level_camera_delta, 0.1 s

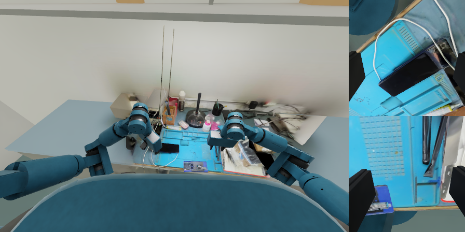R 253 672 346, 0 100 5, 99 0 -13, 60. L -129 606 316, 0 100 0, -72 0 69, 72. Base. Head 0 48. Camera 782, -1 74 68, 100 1 0

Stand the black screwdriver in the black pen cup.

R526475525503499499492 L500500500500500500500 B500500500 E500499
